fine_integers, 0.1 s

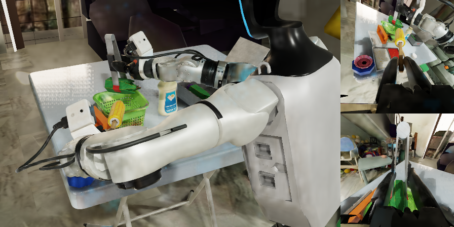R 505 -61 172, 98 14 -12, 15 -99 5, 34. L 289 161 136, 49 -80 -34, -67 -59 44, 9. Camera -261 594 571, 58 -66 -48, -75 -66 0
50472,-6094,17201,-22927,-2249,-20430,3400,28874,16112,13649,20003,-5499,10589,882

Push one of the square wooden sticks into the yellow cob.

50473,-6136,15964,-22939,-2288,-20416,0,28893,16129,13665,20015,-5502,10600,0
